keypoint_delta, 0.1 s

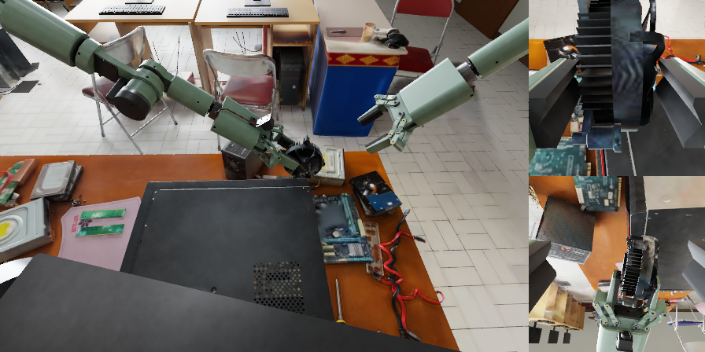R 227 391 418, -63 78 4, -4 2 -100, 74. L 70 435 398, 84 51 -15, -11 -12 -99, 47. Base. Head 12 52. Camera 713, 1 79 61, 100 -1 0

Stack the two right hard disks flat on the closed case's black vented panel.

R506503505514513503519514494 L466491508493514531484508446 B500500500
